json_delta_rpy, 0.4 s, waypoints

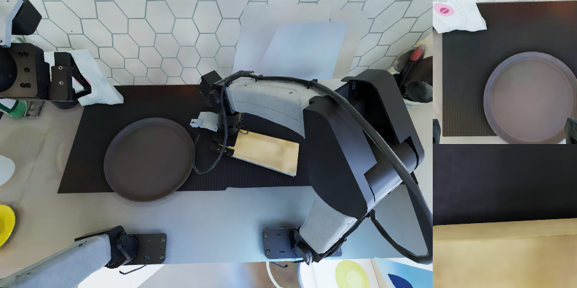R 305 -47 14, 2 -3 -100, 95 -30 2, 98. L 278 270 301, 46 1 -89, -1 -100 -2, 98. Camera 54 1 549, 40 -2 -92, -3 -100 1

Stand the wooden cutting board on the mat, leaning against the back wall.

{"right": {"position": {"x": 1.7, "y": 3.1, "z": 1.1}, "rotation": {"roll": 1.5, "pitch": 0.6, "yaw": -0.5}}}
